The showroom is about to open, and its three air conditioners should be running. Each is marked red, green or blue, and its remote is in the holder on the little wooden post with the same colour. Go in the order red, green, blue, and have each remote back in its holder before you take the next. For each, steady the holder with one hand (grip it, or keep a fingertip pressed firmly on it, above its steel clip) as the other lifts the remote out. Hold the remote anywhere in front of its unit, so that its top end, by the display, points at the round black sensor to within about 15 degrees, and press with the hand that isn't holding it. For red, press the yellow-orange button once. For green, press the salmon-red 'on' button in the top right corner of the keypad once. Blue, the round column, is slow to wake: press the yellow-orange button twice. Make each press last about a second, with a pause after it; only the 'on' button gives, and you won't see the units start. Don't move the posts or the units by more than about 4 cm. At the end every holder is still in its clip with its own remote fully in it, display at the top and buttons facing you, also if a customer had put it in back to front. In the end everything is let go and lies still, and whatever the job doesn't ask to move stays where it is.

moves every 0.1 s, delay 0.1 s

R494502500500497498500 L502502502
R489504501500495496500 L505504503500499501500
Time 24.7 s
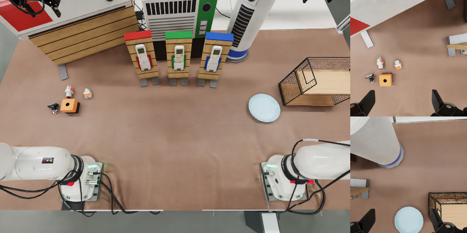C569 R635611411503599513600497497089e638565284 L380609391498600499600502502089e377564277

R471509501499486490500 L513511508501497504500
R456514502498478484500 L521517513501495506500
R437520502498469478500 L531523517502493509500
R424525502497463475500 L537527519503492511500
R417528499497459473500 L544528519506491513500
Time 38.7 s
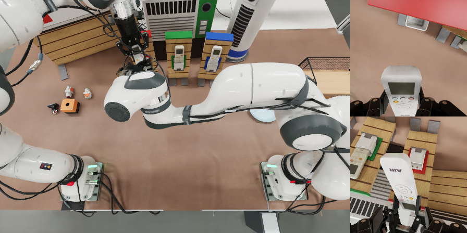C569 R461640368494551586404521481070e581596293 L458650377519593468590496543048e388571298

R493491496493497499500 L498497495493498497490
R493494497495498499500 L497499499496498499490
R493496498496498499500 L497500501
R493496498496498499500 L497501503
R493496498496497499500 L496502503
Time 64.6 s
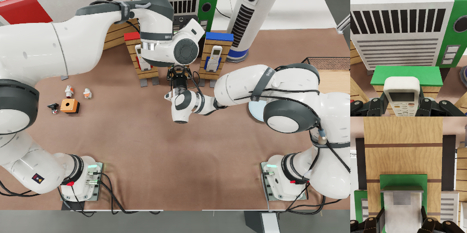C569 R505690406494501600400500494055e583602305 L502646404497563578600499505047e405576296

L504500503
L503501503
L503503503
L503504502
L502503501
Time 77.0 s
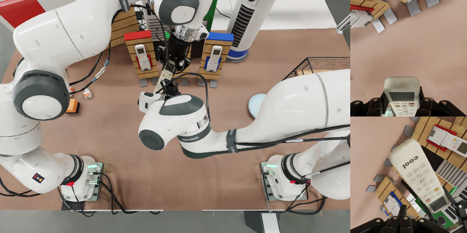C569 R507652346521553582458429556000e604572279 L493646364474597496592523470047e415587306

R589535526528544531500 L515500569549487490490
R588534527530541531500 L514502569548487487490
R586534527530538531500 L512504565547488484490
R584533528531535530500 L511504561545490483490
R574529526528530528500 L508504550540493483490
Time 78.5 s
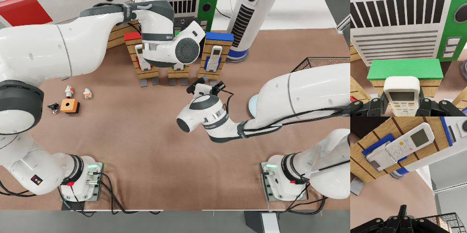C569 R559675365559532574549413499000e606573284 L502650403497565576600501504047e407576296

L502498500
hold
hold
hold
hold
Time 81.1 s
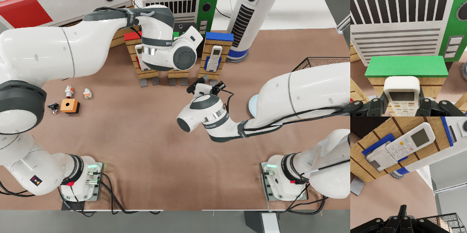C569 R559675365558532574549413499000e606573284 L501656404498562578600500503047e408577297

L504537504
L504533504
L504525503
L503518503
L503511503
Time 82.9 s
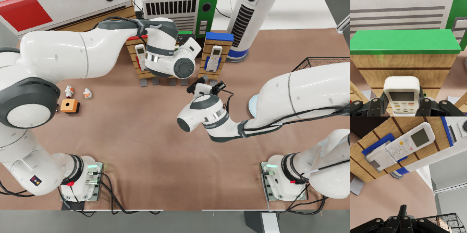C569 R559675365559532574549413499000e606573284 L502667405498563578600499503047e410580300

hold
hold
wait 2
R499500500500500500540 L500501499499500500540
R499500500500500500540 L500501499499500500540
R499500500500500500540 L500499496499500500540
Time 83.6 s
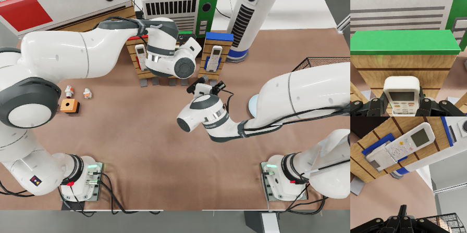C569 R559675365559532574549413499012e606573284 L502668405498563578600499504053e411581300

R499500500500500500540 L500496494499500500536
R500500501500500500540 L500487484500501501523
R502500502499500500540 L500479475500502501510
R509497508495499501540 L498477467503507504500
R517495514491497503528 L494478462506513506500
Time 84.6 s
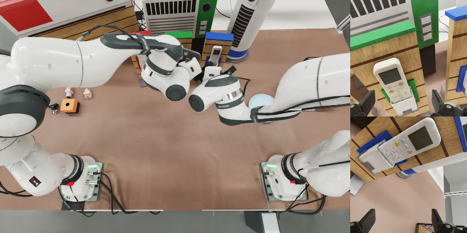C569 R567673378553549569553417518089e616568282 L506668395512550586594523474089e409577295

R514498516488506517500 L496532481520531553500
R500503512492509517500 L503529484520527557500
R491506512495511517500 L508529487520525560500
R482504512498513518500 L514527490519522562500
R477505514501515519500 L517525493518520563500
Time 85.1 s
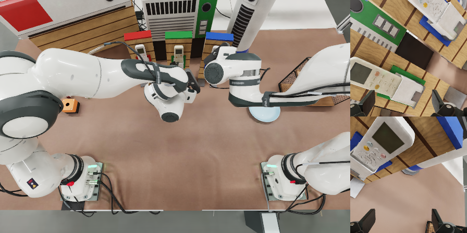C569 R573671386547566558569431522089e623566281 L508681388515537592536585460089e416581295

R472507513504517520500 L523521497517518564500
R469508513506518521500 L529518499517516564500
R466507511508517522500 L534515501516515565500
R465504510509516524500 L538514501516513565500
R465499507511515526500 L544510502515512564500
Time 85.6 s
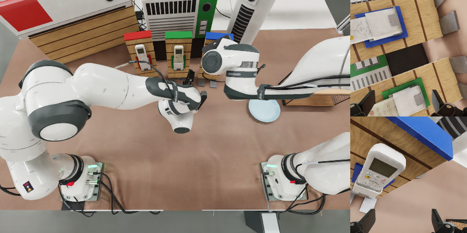C569 R564670390541571558585448504089e622567283 L520688386510526596454587481089e428592296

R466494505512513527500 L548507503515511563500
R469487503513510528500 L551502504515509560500
R473481502514507528500 L553498505516509557500
R480476500514504528500 L552495506515507550500
R488473496513502527500 L550493506514507544500
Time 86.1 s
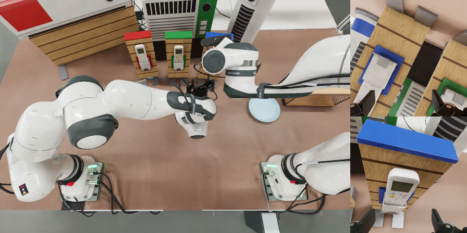C569 R552666393524572565597477489089e622567282 L539690384509513599406533504089e440606294

R497476493510501522500 L541492507512506533500
R501480492507501518500 L531492507509504525500
R504487491504501512500 L518493507506502516500
R503492493503502508500 L509494507504501510500
R503496494502502506500 L503494506502501506500
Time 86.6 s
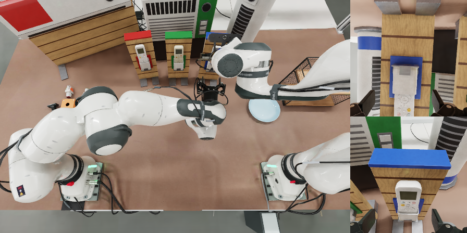C569 R550660393511569571599495489089e627565278 L551689385511506599401504511089e446615293

R502498495501502505500 L500495505501500504500
R502498495501501505500 L499495504501500504500
R502497495501501505500 L499495504501500504500
R502497496501501504500 L499496503
R503497497 L499497502
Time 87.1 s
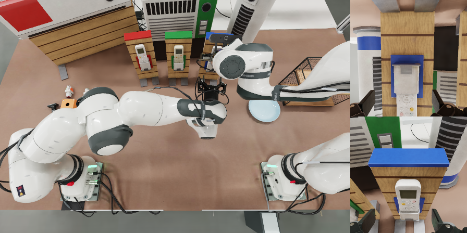C569 R550660392510569572599499488089e628565277 L551688386511505599401501511089e446616293

R502497498 L499498501
hold
hold
hold
R499501501
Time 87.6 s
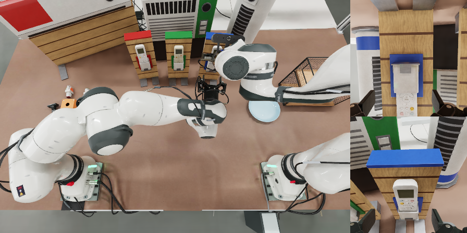C569 R551659391509569572599500487089e629564275 L551688386511505599401500511089e446616293

R499502501
R499501501
R499502501
R499502501
R499501501
R499502501
R498502501
R499505505499500500487 L500501505499500500495
R501509508499500500487 L500501510499499500495
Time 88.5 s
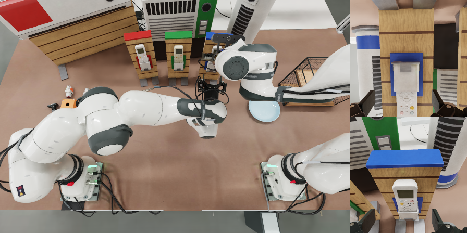C569 R551659392509569572599500487088e629564276 L551687386511505599401500511089e446616293

R502518516499500500487 L502501523499499500495
R503526524 L504500533499498500500
R502529527 L506501537
R500529528 L508504537
R497523527 L509507531
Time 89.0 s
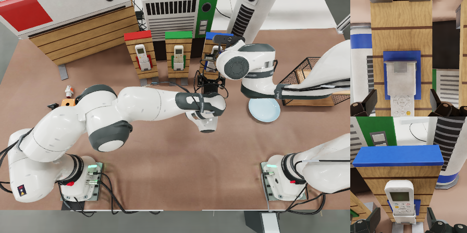C569 R554666396509569572599500488076e627565280 L550686396509506599400499510084e445618296

R495518525 L510509525
R494512520 L511508517
R494508517 L511507513
R494505513 L510506508
R494503510 L509505505
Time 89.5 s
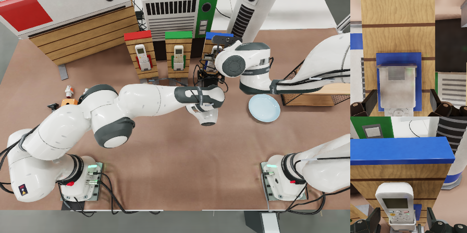C569 R554671401509570571599500487076e624567285 L551687402509507599400499509084e445622299

R495502509 L507505504
R495501508 L507505503
R495501508 L506505503
R495501508 L506504503
R495502507 L504502502
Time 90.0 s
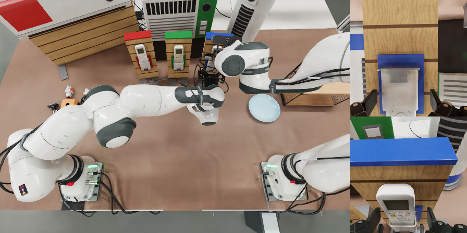C569 R554670402509569571599500487076e624567286 L552688403509506599400500509084e446624299

R496502505 L503501501
R497502503 L502499500
R498501501 L501498499
L500498499
R500498498 L500498498
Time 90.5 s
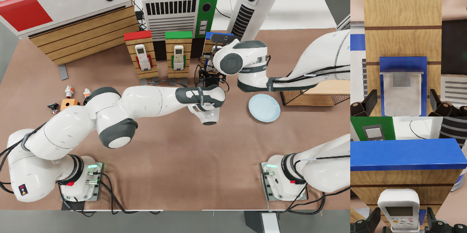C569 R553671404509570571599500487076e623568288 L553688403509506599400500509084e446626299

R500498497 L499499498
R501498498 L499499498
R502498498 L499499498
R502498499
R502498499 L498499499
R502498498 L498499500
R502498498 L498499500
R502498498501500499460 L498499500500500500460
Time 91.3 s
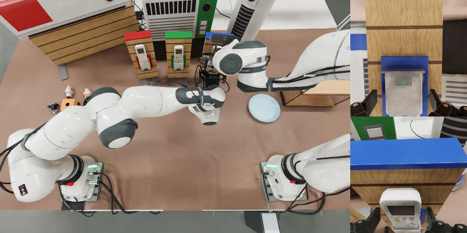C569 R552671404509570571599500487076e623568288 L553688403509506599400500509084e447626299

R502498498501500499460 L498499500500500500460
R502498498501500499460 L498499500500500500460
R502499498500500500460 L498500500500500500460
R502499498500500500460 L498500499500500500460
R503499498500500500460 L498500500500500500460
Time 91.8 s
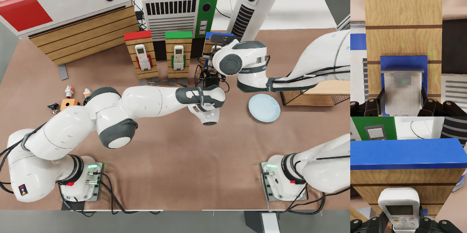C569 R552671404509569572599500488048e623568288 L553688403509506599400500509055e447626299

R503499498500500500460 L498500500500500500460
R503499498
R502499499
R502499499
hold
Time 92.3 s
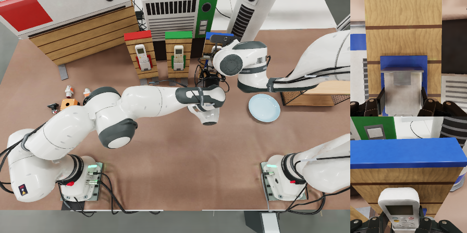C569 R553671403509569572599500488048e623568287 L553688403509506599400500509055e446626299

R500497501
R500495501
R500488501
R500481501
R500467500
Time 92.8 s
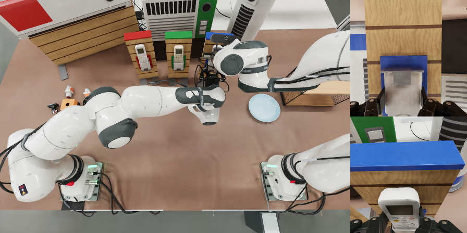C569 R553669403508568572599501488048e624567285 L553688403509506599400500509055e446626299

R500457500
R500453499
R499452499
R498463497
R495473495
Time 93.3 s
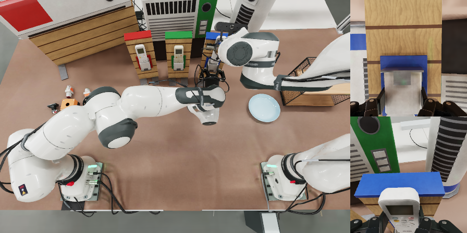C569 R554653403509568573599501487048e628565279 L553688403510506599400500510055e446625299

R493486495498499498490
R492496496497499498490
R493501498497499499490
R493503499496499499490
R494502500497499499490
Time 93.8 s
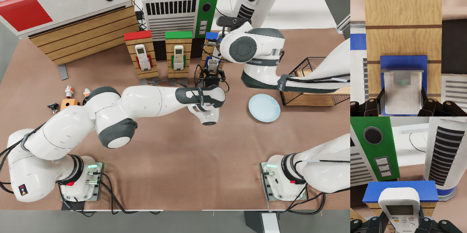C569 R554649402509567574599501487048e630564276 L553688403510506599400500510055e446625299

R494502500497499499490
R494501501
R494501502
R495500503
R497501504
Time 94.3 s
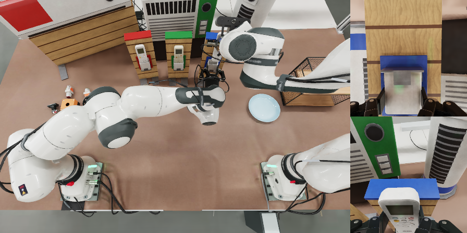C569 R553649401509569572599500488048e629564276 L553688403509506599400500509055e446625299

R498502504
R498504504
R499504503
R499503503
R500501502
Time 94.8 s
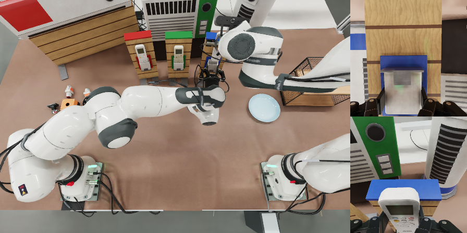C569 R553649402509569572599500488048e629564277 L553688403509506599400500509055e446625299

hold
hold
hold
hold
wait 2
R500499498 L500500500500500500515
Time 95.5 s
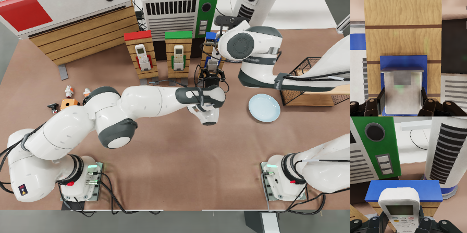C569 R553650402509569572599500487048e629565278 L553688403509506599400500509055e446625299

R500499497 L500500500500500500515
R499498494 L500500497500500500515
R500497492 L500500493500500500512
R501496489499501500490 L506497480498502499500
R502494486497502499490 L507493468497503498500
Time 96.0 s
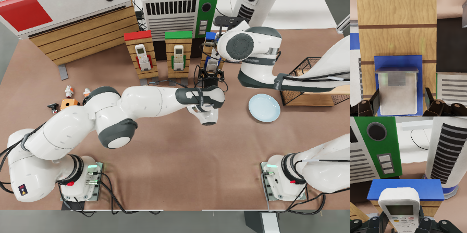C569 R552650402509569572599500488048e628565278 L551688403507504600400499507070e446623298

R506493484491507497490 L511480453493506496500
R509490483486511496490 L514469440490509495500
R511492481477515495490 L517452435485512492500
R511495480470517495490 L517440435481515490500
R510504478463518497490 L514436441477517488500
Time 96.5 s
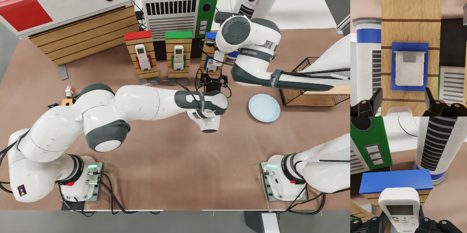C569 R556648395521582553596492474048e627565279 L555677387515510598401507515070e441609294

R508512480458518499490 L510436447476519488500
R507518479456516503490 L505441455475519487500
R509520480455515506490 L503446460476519487500
R511515478457514509490 L503452464477517487500
R512508474459513510490 L504455466478516487500
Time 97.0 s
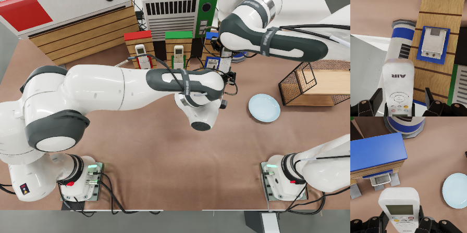C569 R562653382522597496590478462048e622569289 L556654373538530587409528530070e426586290

R510500474465511510490 L507461469481514488500
R508494473470509510490 L509465471483513489500
R505493479478506508490 L510473475487510491500
R504493483484504505490 L512479479490509493500
R502496490491502502490 L513485482494507495500
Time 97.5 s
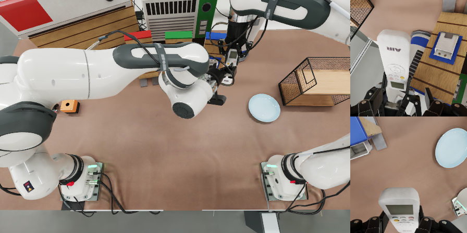C569 R565653373507591459589475461048e622572298 L554643368551540576416543534070e415578289

R501498494495501501490 L513489485495505496500
R500500497497501500490 L514491487496505497500
L514491487497504497500
R501500499 L514490488497504497500
R502500499 L514489489497504497500
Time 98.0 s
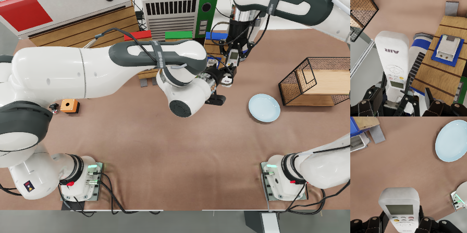C569 R565652371506590456589475462048e622573299 L554643366553541575417545534070e414577289

L512489491498504498500
L510490496499503499500
L507494500
L504498502
R498500499 L503501502
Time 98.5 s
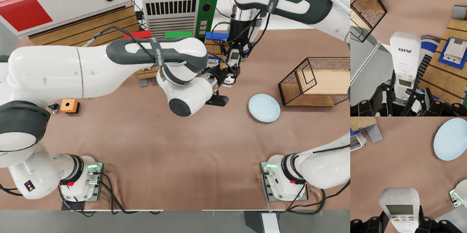C569 R566652371506589454589474461048e622573300 L557639363556541572420548535070e414577289

L502503501
L502503501
L503503500
L503503500
L502503501
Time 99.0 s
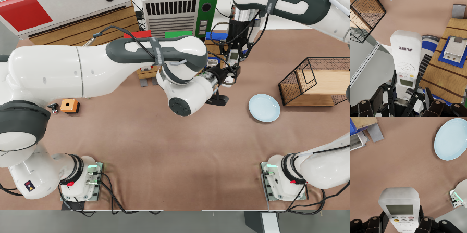C569 R565652371506589454589474462048e621573300 L557640364556541572419547536070e414577289

L502502501
hold
hold
hold
hold
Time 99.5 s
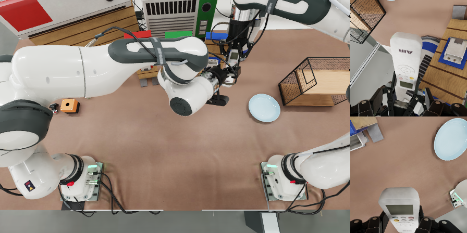C569 R565652371506589454589474462048e621573300 L557640364556541572419547536070e414577289

hold
hold
L499500501500500500460
L500500502500500500460
L500501506500500500460
L500501509500500500460
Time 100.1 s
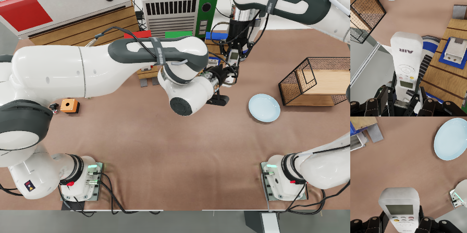C569 R565652371506589454588474461048e621573300 L557640364556541572419547536046e414577290

L501503513500500500461
L503504515500500500470
L505505516500500500481
L508505516
L508506514
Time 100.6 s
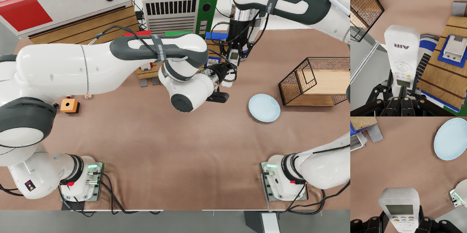C569 R565652371506589454588474461048e621573300 L558641368555541573419547535000e415579291

L508506511
L506506508
L505506506
L504505504
L503504504
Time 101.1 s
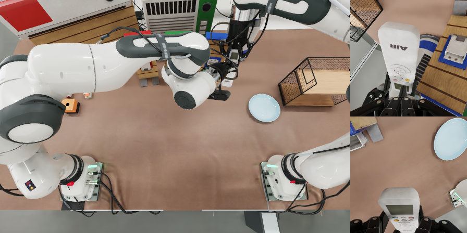C569 R565652371506589454588474461048e621573300 L560643371555542573419547534000e418581294

L502502503
L501501502
L501500502
hold
hold
